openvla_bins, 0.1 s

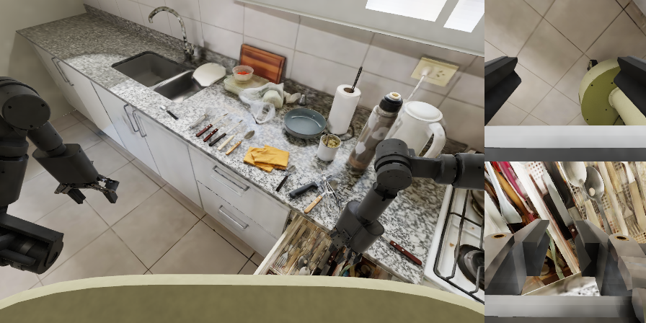R 282 273 682, -3 72 70, -38 -65 65, 24. L -408 112 656, 1 68 73, 100 -2 0, 78. Base. Camera 688, 0 -66 -75

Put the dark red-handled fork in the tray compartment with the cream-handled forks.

139 121 118 129 141 141 86 128 128 128 128 128 128 255 128 128 128
